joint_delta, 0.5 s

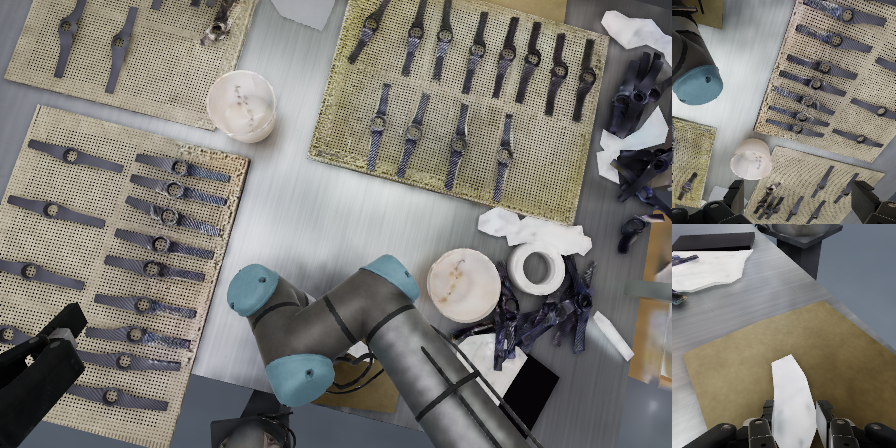R joints 119 -52 85 -81 -100 -10, 272 132 18, -34 -59 -73, -87 49 0, 38. L joints 73 -126 111 -104 -81 -15, 341 457 431, 48 16 -86, -30 95 1, 88. Camera 443 226 708, 10 -2 -99, 20 -98 4

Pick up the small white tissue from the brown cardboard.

R499480488529500501462
